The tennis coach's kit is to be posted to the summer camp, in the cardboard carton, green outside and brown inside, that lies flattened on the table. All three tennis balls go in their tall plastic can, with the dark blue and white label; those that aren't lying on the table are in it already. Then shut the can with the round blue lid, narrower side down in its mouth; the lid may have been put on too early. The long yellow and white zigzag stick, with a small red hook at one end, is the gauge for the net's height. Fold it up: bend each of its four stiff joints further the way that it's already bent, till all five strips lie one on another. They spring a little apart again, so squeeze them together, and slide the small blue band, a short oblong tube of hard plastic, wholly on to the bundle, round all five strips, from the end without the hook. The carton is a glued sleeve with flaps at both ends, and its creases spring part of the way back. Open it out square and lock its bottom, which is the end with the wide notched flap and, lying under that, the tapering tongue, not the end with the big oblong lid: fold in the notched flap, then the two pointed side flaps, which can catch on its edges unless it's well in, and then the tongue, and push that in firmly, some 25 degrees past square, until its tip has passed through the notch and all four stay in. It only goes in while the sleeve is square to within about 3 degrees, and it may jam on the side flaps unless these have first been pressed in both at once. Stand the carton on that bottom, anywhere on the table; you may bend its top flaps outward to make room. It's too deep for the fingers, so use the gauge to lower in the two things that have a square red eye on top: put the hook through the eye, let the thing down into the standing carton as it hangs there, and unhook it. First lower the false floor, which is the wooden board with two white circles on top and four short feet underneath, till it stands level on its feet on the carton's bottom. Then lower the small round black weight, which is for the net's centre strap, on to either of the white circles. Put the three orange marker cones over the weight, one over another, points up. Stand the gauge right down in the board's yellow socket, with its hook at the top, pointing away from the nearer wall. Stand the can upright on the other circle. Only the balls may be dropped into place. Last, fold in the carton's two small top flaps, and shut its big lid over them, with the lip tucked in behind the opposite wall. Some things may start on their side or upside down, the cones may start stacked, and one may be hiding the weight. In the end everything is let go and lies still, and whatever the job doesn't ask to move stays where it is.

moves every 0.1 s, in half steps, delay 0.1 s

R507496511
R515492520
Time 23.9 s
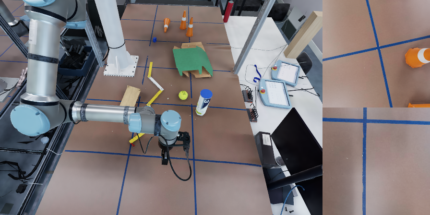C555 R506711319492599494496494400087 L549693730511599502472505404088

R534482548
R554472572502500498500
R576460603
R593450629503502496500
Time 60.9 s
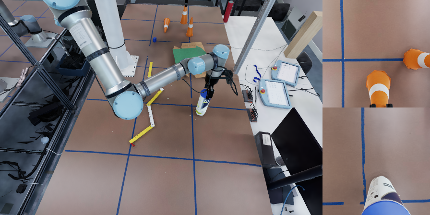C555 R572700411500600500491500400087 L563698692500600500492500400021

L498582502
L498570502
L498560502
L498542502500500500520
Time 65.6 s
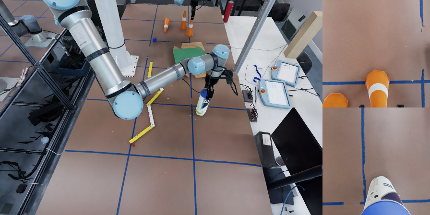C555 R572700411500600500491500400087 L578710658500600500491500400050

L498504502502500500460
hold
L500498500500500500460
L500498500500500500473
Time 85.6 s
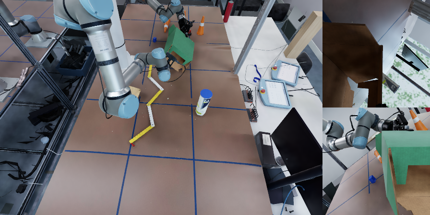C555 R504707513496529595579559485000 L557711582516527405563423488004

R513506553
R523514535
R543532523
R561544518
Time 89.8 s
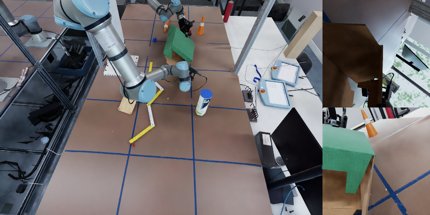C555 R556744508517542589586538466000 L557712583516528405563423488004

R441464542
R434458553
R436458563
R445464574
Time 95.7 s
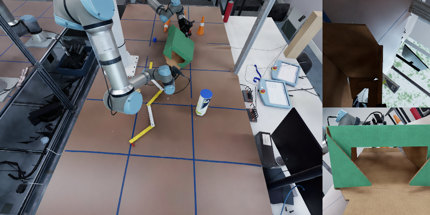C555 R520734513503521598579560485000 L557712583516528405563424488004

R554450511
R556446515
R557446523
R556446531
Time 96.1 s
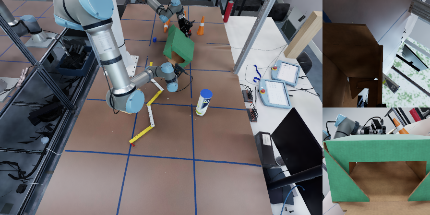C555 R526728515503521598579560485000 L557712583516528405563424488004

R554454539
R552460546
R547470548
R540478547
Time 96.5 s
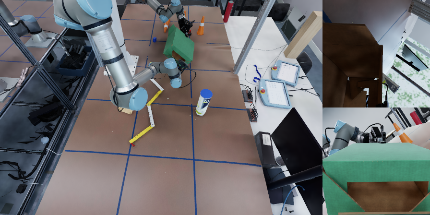C555 R532723520503521598579560485000 L557712583516527405563423488004

R534484546
R528488545
R524492545
R520496546
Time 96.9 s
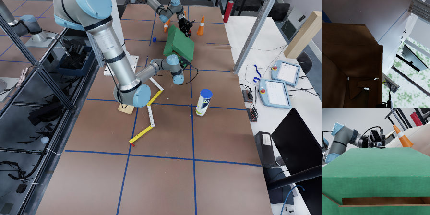C555 R535721526503521598579560485000 L557712583516527405563423488004

R516500546
R510504547
R506506546
R504508546
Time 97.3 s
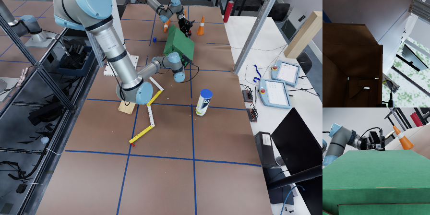C555 R537721531503521598579559485000 L557712583516527405563423488004

R500504518
R499500494
R493496446
R486494407
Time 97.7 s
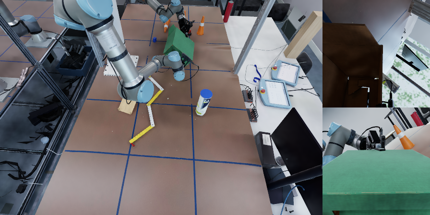C555 R537722533503521598579560485000 L557712583516527405563423488004

R479494368
R476496344
R472498346
R473500354
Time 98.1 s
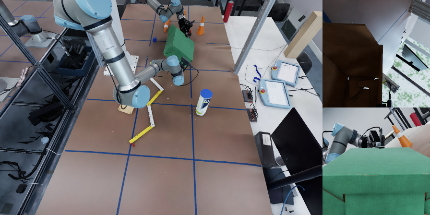C555 R534722517503521598579560485000 L557712583516527405563423488004

R477500382
R482500408
R490500439
R495498462
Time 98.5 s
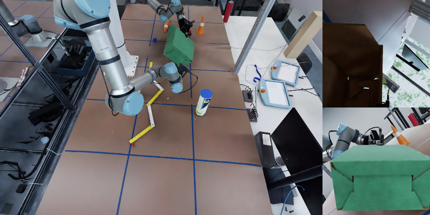C555 R531722504503521598579560485000 L557712583516527405563423488004

R499498478
R500498488
R503498494
R503498496
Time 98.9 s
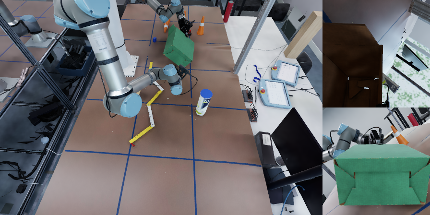C555 R530722501503521598579560485000 L557712583516527405563423488004

R504498498
hold
hold
hold
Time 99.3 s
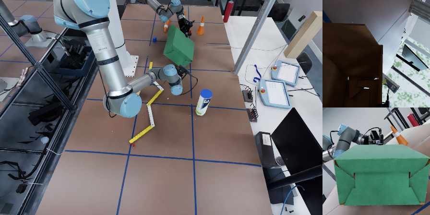C555 R531722501503521598579559485000 L557712583516527405563423488004

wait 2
R497494492503500510500 L501488496504500499496
R496486484504500516500 L505474489508502497496
R491468465509500535500 L509442477519506491496
R489454447511500551500 L517410463526508485496
R485434427515500571500 L523386447540512479496
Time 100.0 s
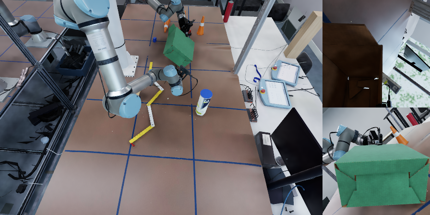C555 R530720498501519598573567486000 L558708581515532406562423484004

R482418412519500586500 L528370434547516474496
R481406404521498596500 L528370420557518470496
R481398400523498602500 L527372410562520468496
R483394399524498604500 L524384402566522465496
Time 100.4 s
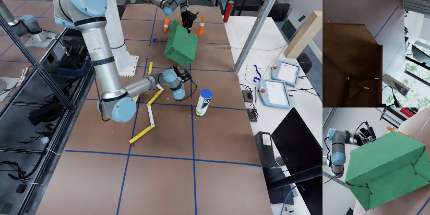C555 R529710488496510599544589493000 L561694572514550414552423464004

R483390399524498604500 L521392394570522465496
R485388401524498604500 L516410391572524464496
R487384401524498606500 L513422385572524464496
R487384403524498606500 L509438382572524464496
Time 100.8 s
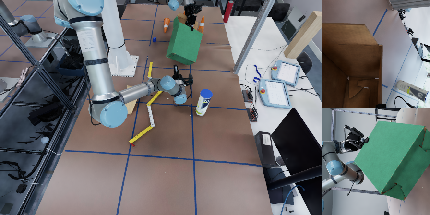C555 R527697476494498600502600502000 L564683559516570431536431438004

R487382403524498606500 L507452380572524464496
R488386405523498602500 L502472377572524464496
R490390409523498600500 L500486377574524464496
R491402418519498588500 L498504377574524464496
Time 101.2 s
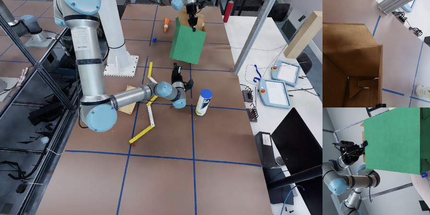C555 R526683464497486599460591512000 L566678545522585452520448417004

R493414428518498578500 L496518377574524464496
R493432444514498561500 L495536380574522464496
R494448456512498547500 L493548382572522464496
R496464472508498531500 L492556394566520467496
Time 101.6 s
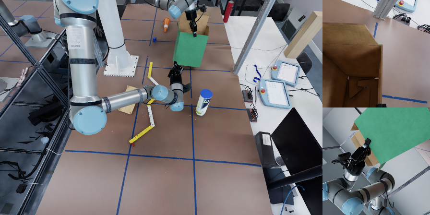C555 R525673456502479598434573517000 L566682530532592477506474404004

R498478484505500520500 L492558406559520470496
R499488492503500510500 L494556434542514478496
R499494496 L494552456526510486496
L497546476515506492496
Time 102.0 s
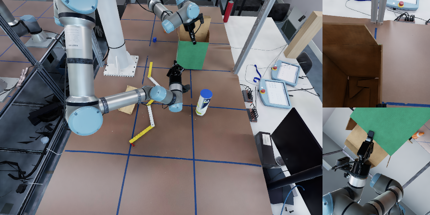C555 R525671454503477597428567518000 L565689520541591496497496400004

L498538486507504495496
L499526492504502498526
L499516494500502498526
L499508496500500500526
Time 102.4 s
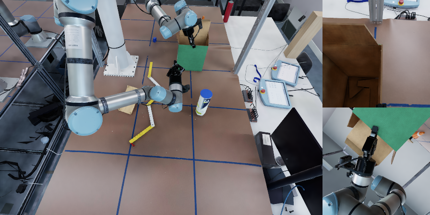C555 R525671454504477597428567518000 L564693519542591498496500400004

L502504498500500500526
L502502500500500500520
L502502498500500500505
hold
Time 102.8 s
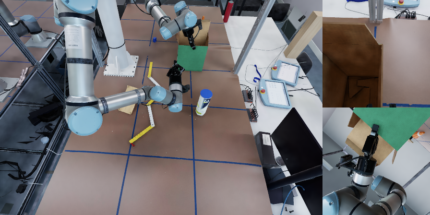C555 R525671454504477597428567519000 L564694519542591498496500400030

hold
hold
hold
hold
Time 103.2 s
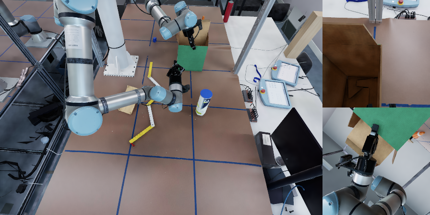C555 R525671454504477597428567519000 L564694518542591498496500400030

hold
L494486499
L488472498
L473438493
L460408489
L458366489
L462332489
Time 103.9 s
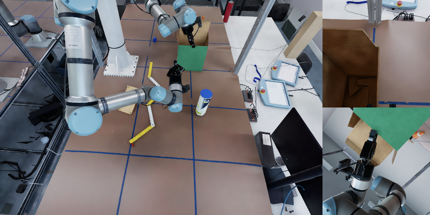C555 R524671454504477597428567518000 L561686517542591498496500400030

L473316493
L486308498
L492326501
L498346502
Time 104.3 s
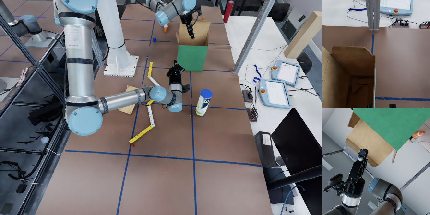C555 R525671454504477597428567518000 L558665516542591498496500400030

L500378502
L500406502
R491500511498494500500 L504438487492502499500
R485500522494488499500 L507462473486502500500
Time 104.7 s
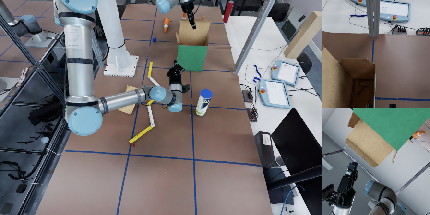C555 R524671454503477597428567518000 L558651516542591498496499400030

R464504549488472498514 L514478436468504500500
R447504571481458496506 L522486402452506500500
R429512590469442492511 L526478361432512505500
R416518600460432489511 L529468331418516507500
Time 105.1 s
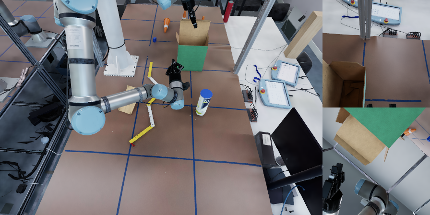C555 R520672461491483598427568505005 L559648507542589484494485401030

R416528598449426482509 L522450314409524510494
R421536589443426477500 L513432305405530512494
R439546574436430470510 L499408307405536514492
R456552562431436465507 L486390312407544516490
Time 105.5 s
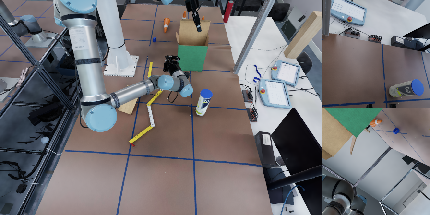C555 R509675473460505592436570469012 L562642484535577447486448416027

R484554546433442452507 L466372331411552516494
R507554535438448441505 L452360347415560517500
R535550524445452431507 L432352378423568514500
R557544519450454424505 L419348402429574513500
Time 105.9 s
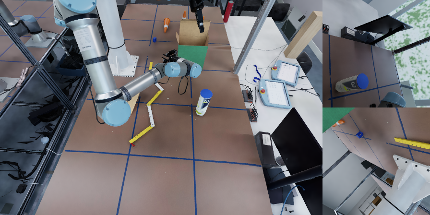C555 R506682479444537574462567437018 L558627462515553416475420445020

R582532514453458419509 L403356440439582508500
R602522511455462415507 L393366471446588505500
R616508511450482428510 L391390512460590503495
R624496510446502440508 L391414546472590504495
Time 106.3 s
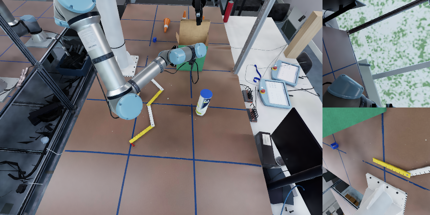C555 R515687481450568553496560420024 L546609454482528406466408479020

R629482512443526453510 L402450581497578521494
R631472511445544461508 L413478606519568538490
R637456515452544458512 L434516632539558533494
R643444516459540451509 L453544651550552526500
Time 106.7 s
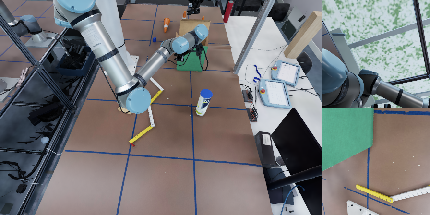C555 R530685482470587539496540408032 L533602463450523417471405491015

R635438515469530450512 L478568660539550491500
R625436514475522451509 L497586664525550460500
R598444511483516460508 L521600665508550436500
R578452508488510467505 L539610664496550420500
